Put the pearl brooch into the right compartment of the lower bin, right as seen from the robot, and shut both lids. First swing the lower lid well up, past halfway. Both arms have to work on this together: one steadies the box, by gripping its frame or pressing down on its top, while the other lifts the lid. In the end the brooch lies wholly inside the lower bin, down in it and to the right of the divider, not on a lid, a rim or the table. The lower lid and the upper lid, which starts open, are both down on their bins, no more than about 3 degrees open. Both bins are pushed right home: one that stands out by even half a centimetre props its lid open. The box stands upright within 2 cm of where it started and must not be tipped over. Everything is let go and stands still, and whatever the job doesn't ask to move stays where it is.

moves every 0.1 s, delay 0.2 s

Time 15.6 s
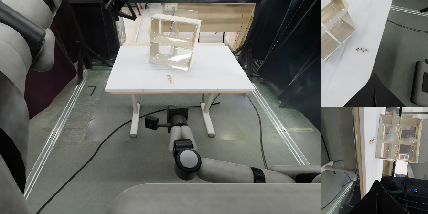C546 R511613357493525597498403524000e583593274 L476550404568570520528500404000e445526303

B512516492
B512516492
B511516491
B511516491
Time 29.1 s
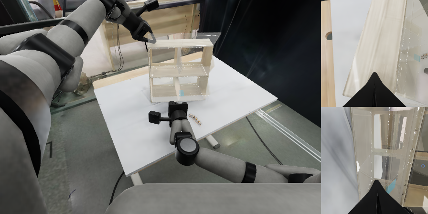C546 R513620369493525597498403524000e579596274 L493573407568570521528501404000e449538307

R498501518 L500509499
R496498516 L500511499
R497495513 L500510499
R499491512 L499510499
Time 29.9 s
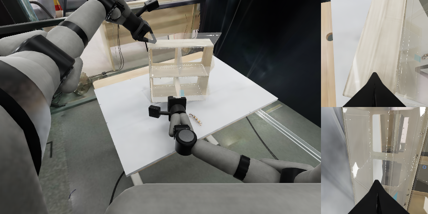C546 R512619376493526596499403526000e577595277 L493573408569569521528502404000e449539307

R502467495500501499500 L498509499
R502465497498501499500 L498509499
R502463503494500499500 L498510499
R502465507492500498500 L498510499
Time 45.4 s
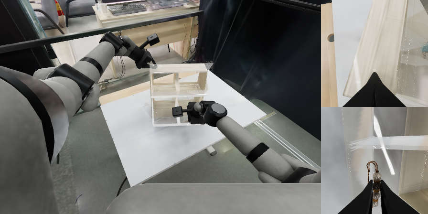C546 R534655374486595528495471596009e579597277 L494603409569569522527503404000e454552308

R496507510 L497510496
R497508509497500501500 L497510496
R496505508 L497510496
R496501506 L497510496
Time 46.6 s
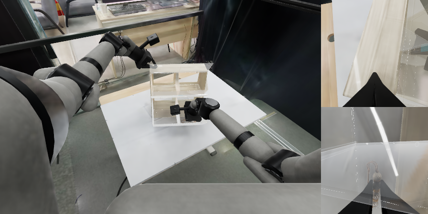C546 R533662380486596522495477597009e571594286 L494603409569569522527503404000e454552308

R498498500 L497510496
R498499500 L497510496
R498499500 L497510496
R498499500 L497510496
L497510496
L497510496
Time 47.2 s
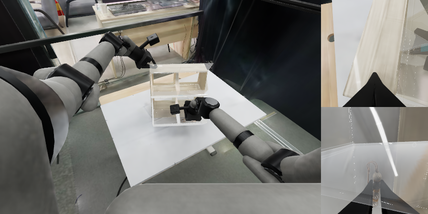C546 R532662380485596523495476597009e571594286 L494603409569569522527503404000e454552308

L497510496
L497510496
L497510496
L497510496
R500499500500500500514 L497510496
R500499500500500500512 L497510496
R500499500500500500508 L497510496
L497510496
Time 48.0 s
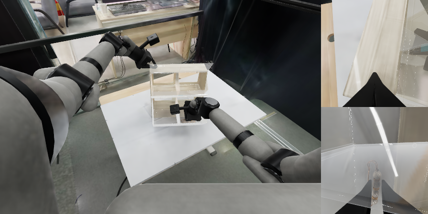C546 R532662380485596523495476597021e571594286 L494603409569569522527503404000e454552308

L497510496
L497510496
R500487494505500500500 L497510496
R501476487509500501500 L497510496
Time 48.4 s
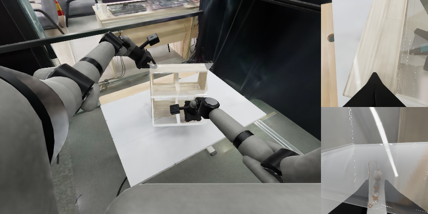C546 R532662380485596522495477597021e572594285 L494603409569569522527503404000e454552308

R504468478513500499500 L497510496
R506473468513501498500 L497510496
R503473462514502497495 L497510496
R501469464516503496495 L497510496
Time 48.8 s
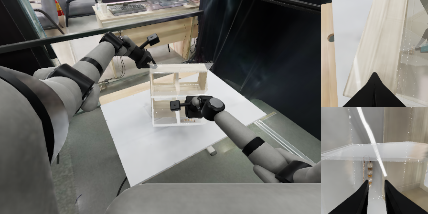C546 R531649377483591537495462592021e578596278 L494603409569569522527503404000e454552308

R498485462515503496490 L497510496
R498503460512503495492 L497510496
R499514461508503495494 L497510496
R497524475509503497495 L497510496
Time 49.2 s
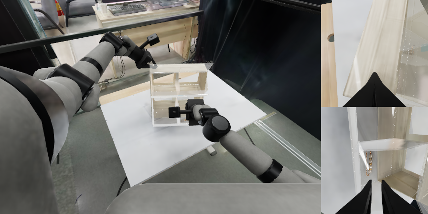C546 R530637364488581558496441581010e586599264 L494603409569569522527503404000e454552308

R497530490511504498495 L497510496
R498528492505503498500e490506491 L497510496
R496516508e489503506 L497510496
R496505529503501500500 L497510496
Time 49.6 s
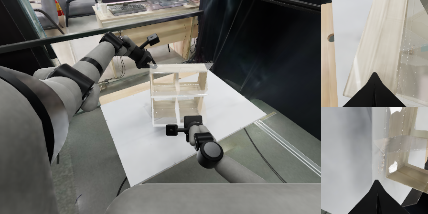C546 R529650355496573568496432573000e584603256 L494603409569569522527503404000e454552308

R499498526504501500505 L497510496
R496495523 L497510496
R496497530 L497510496
R497495532 L497510496
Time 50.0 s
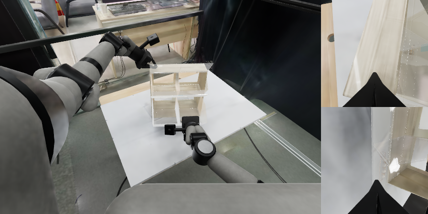C546 R527652363496572569496431572000e579605260 L494603409569569522527503404000e454552308

R499491532 L497510496
R498491532 L497510496
R497489531 L497510496
R498489527 L497510496
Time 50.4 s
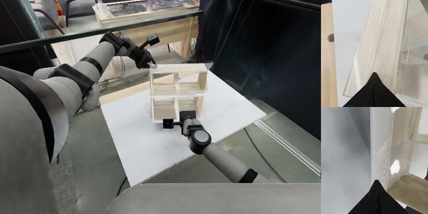C546 R527654374496573568496432573000e575604267 L494603409569569522527503404000e454552308

R499491516 L497510496
R499490509 L497510496
R499491505 L497510496
R499491505 L497510496
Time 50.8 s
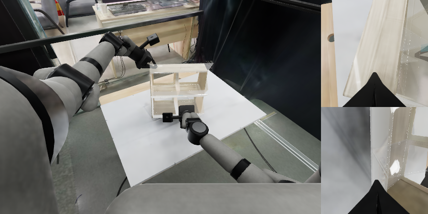C546 R527654380496573568496432573000e572603271 L494603409569569522527503404000e454552308

R500487490501500500500 L497510496
R501483476499500500500 L497510496
R502485468498500499500 L497510496
R504478473494500499514 L497510496
R505469477491500498509 L497510496
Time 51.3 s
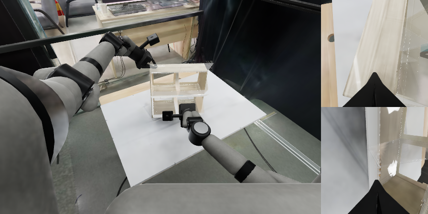C546 R526644376494571570497429571000e576602269 L494603409569569522528503404000e454552308

R505452487493500498511e524477516 L496510496
R504442495494500498505e522472524 L496510496497499501500
R506443495493501498511 L496510496
R504446493493501498508 L497510496
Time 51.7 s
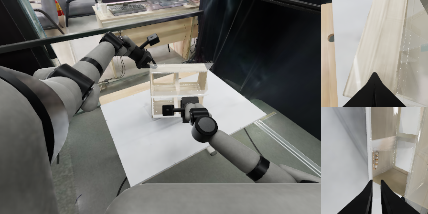C546 R526631369495578562496437578012e583598271 L494603409569569522528503404000e454552308

R502468503497500499508 L497510496
R502488514 L497510496
R503505510e500493507 L497510496
R500510506501500500500e500497502 L497510496
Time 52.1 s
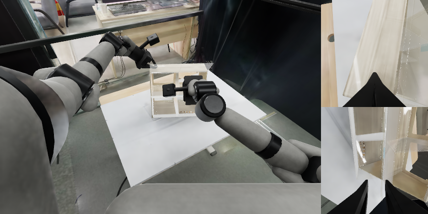C546 R527611372496580559496441580024e587589280 L494603409569569522528503404000e454552308

R501507507504500500500 L497510496
R501515503502500500500 L497510496
R500516501 L497510496
R500515500500500500500 L497510496
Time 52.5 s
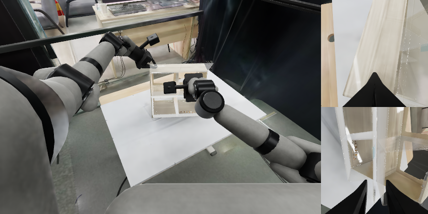C546 R527612376496577564496436577024e586588281 L494603409569569522528503404000e454552308

R501511502501501500500 L497510496
R500512501501500500500 L497510496
R500513501501500500500 L497510496
R501510499 L497510496
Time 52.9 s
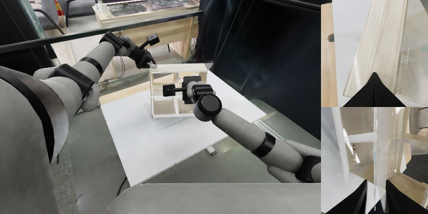C546 R526615378496575566496434575024e585590280 L494603409569569522528503404000e454552308

R501509497 L497510496
R501506496 L497510496
R501506496 L497510496
R501506496 L497510496
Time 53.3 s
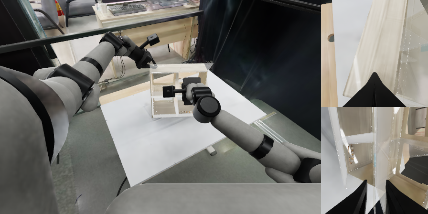C546 R526616378496574567496433574024e584591279 L494603409569569522528503404000e454552308

R501507496 L497510496
R501505497 L497510496
R501503498 L497510496
L497510496
L497510496
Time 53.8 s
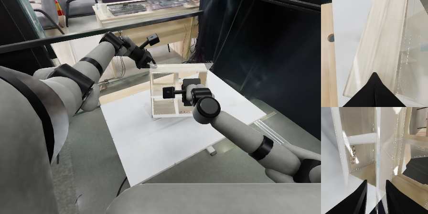C546 R526617378496575566496433574024e584592279 L494603409569569522528503404000e454552308

L497510496
L497510496
L497510496
L497510496
R500501502 L497510496
R501504504501500500500 L497510496
R501504504502500500500 L497510496
R500503505 L497510496
R498505508504500501500 L497510496
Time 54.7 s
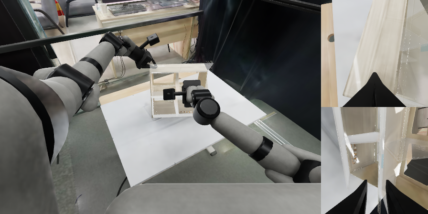C546 R527620378497574567495433574024e584592279 L494603409569569522528503404000e454552308

R498507512505500501500 L497510496
R498506507 L497510496
R498500503 L497510496
R499498499505501501500 L497510496
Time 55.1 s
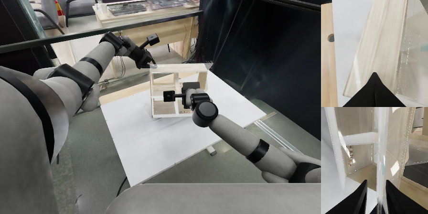C546 R527624381497572569495431572024e582594277 L494603409569569522528503404000e454552308

R499502496509500502500 L497510496
R499513491511500502500 L497510496
R501520489512500501500 L497510496
R501523490512500500500 L497510496
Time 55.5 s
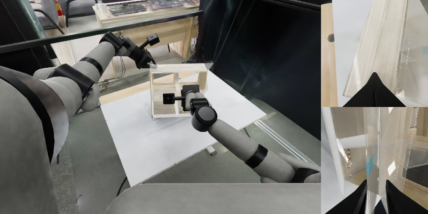C546 R526625380495564577497423564024e581597273 L494603409569569522528503404000e454552308

R502525492512500500500 L497510496
R502523497512501500500 L497510496
R501520500512501501500 L497510496
R497515503511500502500 L497510496
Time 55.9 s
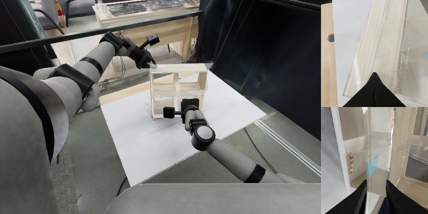C546 R528636377495550587497413549024e579603265 L494603409569569522528503404000e454552308

R498513504509500502500 L497510496
R499509492505501501500 L497510496
R500506479 L497510496
R501484481495501501500 L497510496
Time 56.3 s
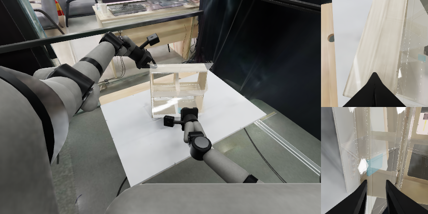C546 R527642377495539592497408539024e576605261 L494603409569569522528503404000e454552308

R503465486489500499500 L497510496
R502442500491500499500 L497510496
R505433510495501498500 L497510496
R503435511495500499500 L497510496
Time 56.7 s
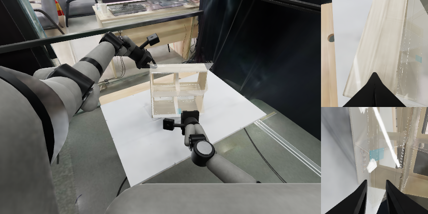C546 R527633370494550586499414550024e581603261 L494603409569569522528503404000e454552308

R501437509495500499500e518470533 L497510496
R502435510496500499500e516467536 L497510496
R501434510496500499500 L497510496
R501439514495501499500 L497510496
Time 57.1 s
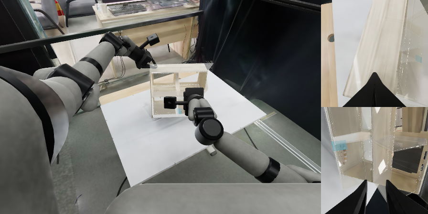C546 R527610373495559581497419559024e587593272 L494603409569569522528503404000e454552308

R500443519494500499500 L497510496
R498450528493500500500 L497510496
R498455536493501500500 L497510496
R495473522496500501500 L497510496
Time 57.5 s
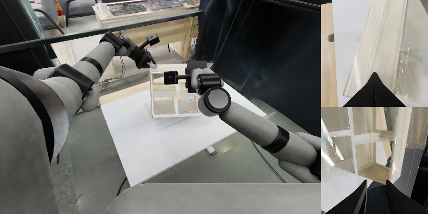C546 R528591380496567574496426567024e589583284 L494603409569569522528503404000e454552308

R494485507e498488510 L497510496
R496495500e501493503 L497510496
R498497500 L497510496
R501494502 L497510496
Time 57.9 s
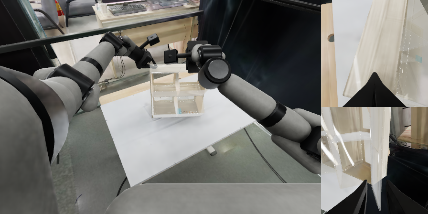C546 R526585385495570571496429570024e586577291 L494603409569569522528503404000e454552308

R501495501 L497510496
R501496501 L497510496
R501497501 L497510496
R501498500 L497510496
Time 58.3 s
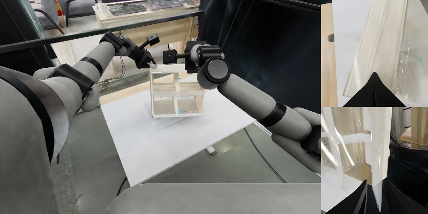C546 R526584385496570572497428570024e586577291 L494603409569569522528503404000e454552308

L497510496
L497510496
L497510496
L497510496
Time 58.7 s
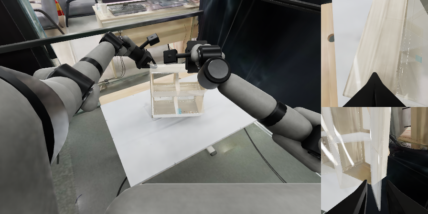C546 R527584385496570572497428570024e586577291 L494603409569569522528503404000e454552308

L497510496
R499504507 L497510496
R499510515501500500500 L497510496
R498514515502499500500 L497510496
R496510512 L497510496
R496509505 L497510496
R497504501 L497510496
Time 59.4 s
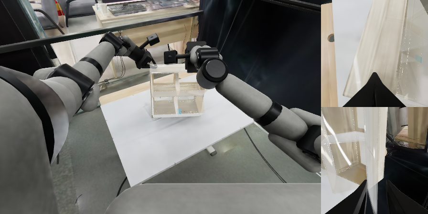C546 R527587391496567574496426567024e585578292 L494603409569569522528503404000e454552308

R496504496 L497510496
R496507492 L497510496
R498512490502500500500 L497510496
R500515489 L497510496
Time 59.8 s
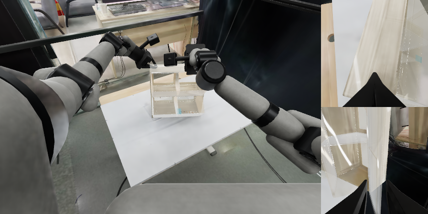C546 R527589391496568574497426568024e584580291 L494603409569569522528503404000e454552308

R500522487505500500500 L497510496
R501526487509500501500 L497510496
R500533487510500501500 L497510496
R501537489508500500500 L497510496
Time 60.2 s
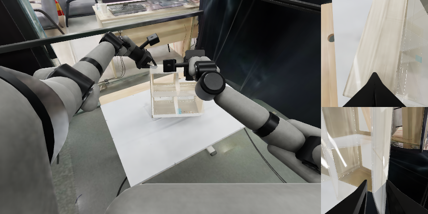C546 R526592388495557582497418557024e585585286 L494603409569569522528503404000e454552308

R501541492507499500500 L497510496
R500543494506499499500 L497510496
R499540496505499500500 L497510496497499501500
R497529499506499501500 L497510495
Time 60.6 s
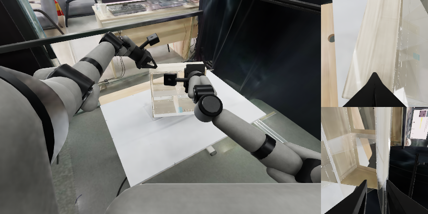C546 R528602386496542591498409542025e584593278 L494603409569569522528503404000e454552308

R494515491504499501500 L497509495
R498508483 L499509495
R497503474 L498509496
R497504469498500500500 L498509496
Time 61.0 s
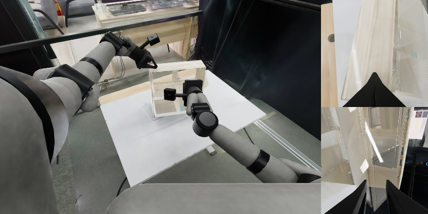C546 R527610383495538593499407538025e583597272 L494603409569569522528503404000e453553308

R495502464496500500500 L497496496
R494497463495500500500 L496483496
R496498476496499500500e511492497 L497483497
R497498478496500500500e510491499 L487473502
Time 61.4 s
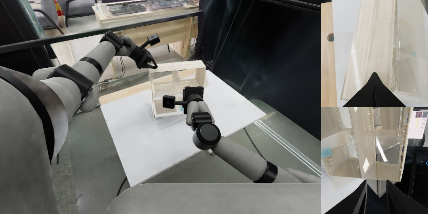C546 R525609370495540592499408540025e587597267 L494603407568571520528500404000e452552307

R497497475497500499500 L480465504
R493493476498499500500 L481464506
R499496490 L485466506503500500500
R501498498 L487471505
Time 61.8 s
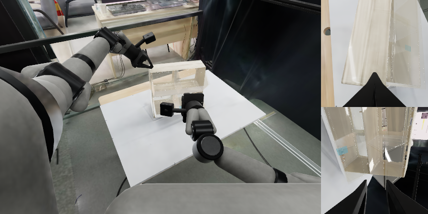C546 R523609360495544590499410544025e590595266 L487599406567572519529498404000e449550306

R500499500 L486474505
Re503494505 L489475505503500499500
Re503493506 L490478505503501499500
R499498500 L492479505503501499500
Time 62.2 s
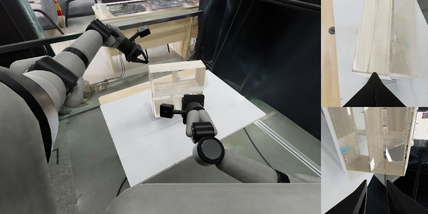C546 R524608360495544590499410544025e591594266 L483594406567572519529498404000e448547306

L494479505
L495479504
L493479505
L493479505
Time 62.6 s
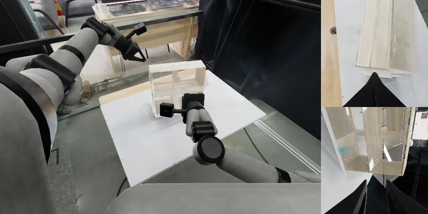C546 R524608360495544590499410544025e591593267 L481592406568571518528498404000e447546306

L496481505
Re502495504 L499484504
Re502495504 L499484504
R501498501 L499484504
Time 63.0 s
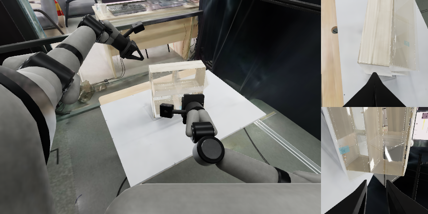C546 R523608360495544590499410544025e591593267 L479591406568571519528498404000e447546306

R501498500 L499484504
L499484504
L499487503
L500493502
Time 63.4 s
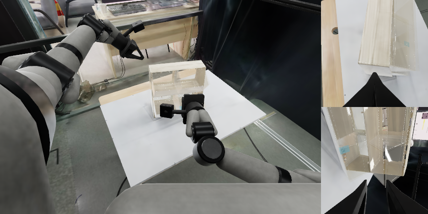C546 R524608360495544590498410544025e592592268 L479589407568571519528499404000e447545306

L501497501
L501497501
hold
hold
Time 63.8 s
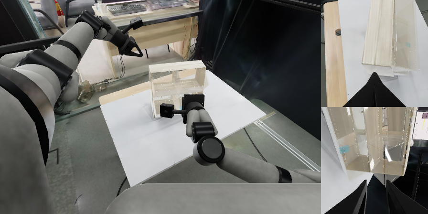C546 R524608360495544590498410544025e592592268 L478587407568571520528501404000e447544306

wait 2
R505490510496498499495 L510505501500498500500
R510480520492496499495 L518510503500496500500
R514471526492495498493 L522512504500495499500
R514470526493495498490 L521515503499495499500
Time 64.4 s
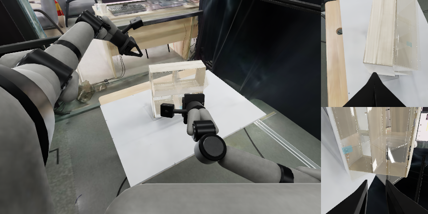C546 R525607363493551586497414550020e594589270 L480588408566571523531502405000e447545306

R512477524491495498491 L522516503499495499500
R512476524492496498495e511473517 L523513503499495499500
R510478526492496499495e507474518 L519514502499496499500
R512481530492496498495 L515516501
